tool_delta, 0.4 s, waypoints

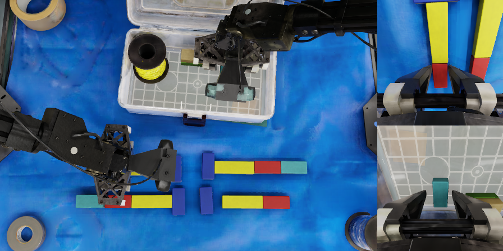R 86 765 300, 0 100 0, -100 0 8, 46. L -144 769 74, -1 100 1, -5 1 -100, 26. Camera 787, 0 98 21, 100 0 0

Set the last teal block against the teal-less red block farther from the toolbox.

R500500502500500500468 L508498495499502498514
